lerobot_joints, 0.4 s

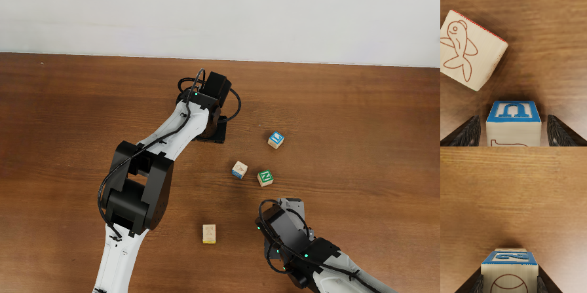R joints 40 75 30 -23 17 36, 228 -116 51, 45 0 -89, 2 -100 1, 30. L joints -21 140 111 -48 -5 -17, 494 77 18, 25 -1 -97, -5 -100 -1, 52. Camera 37 26 906, 43 1 -90, 5 -100 1
{"right_j1.pos": 40.2, "right_j2.pos": 75.1, "right_j3.pos": 30.4, "right_j4.pos": -22.5, "right_j5.pos": 17.4, "right_j6.pos": 36.0, "right_grip.pos": 30, "left_j1.pos": -21.2, "left_j2.pos": 140.1, "left_j3.pos": 111.2, "left_j4.pos": -48.0, "left_j5.pos": -5.0, "left_j6.pos": -16.8, "left_grip.pos": 52}

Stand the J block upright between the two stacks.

{"right_j1.pos": 40.2, "right_j2.pos": 76.3, "right_j3.pos": 30.9, "right_j4.pos": -23.1, "right_j5.pos": 16.6, "right_j6.pos": 36.2, "right_grip.pos": 68, "left_j1.pos": -21.2, "left_j2.pos": 140.1, "left_j3.pos": 111.1, "left_j4.pos": -47.8, "left_j5.pos": -5.0, "left_j6.pos": -16.7, "left_grip.pos": 18}
